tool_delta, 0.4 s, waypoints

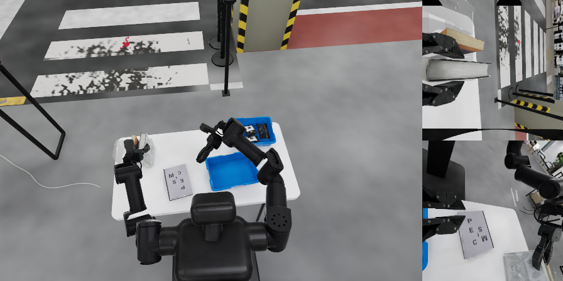R -91 1185 646, -59 68 -44, -19 41 89, 13. L -461 1248 787, -1 59 81, 100 0 1, 50. Camera 1443, -2 84 55, 100 2 0

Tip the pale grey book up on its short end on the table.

R486498528482495486499 L502502420500500503501
